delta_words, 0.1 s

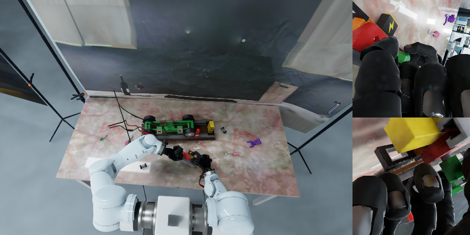R 100 1209 471, -88 32 36, -37 5 -93, 16, tips -25 -128 201, -2 -153 185, -6 -127 125, 12 -123 117, 18 -112 91. L 30 1201 487, 40 87 29, 84 -23 -49, 0, tips 14 143 198, 14 135 183, 4 121 123, 13 120 110, 29 119 94. Camera 1274, 0 84 54, 100 0 0

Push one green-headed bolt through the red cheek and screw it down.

R right 0 close 16t500500500i500500500m500500500 L left 4 down 18 away 8 tipaway 3 cw 3t499500501i500500500l500500500
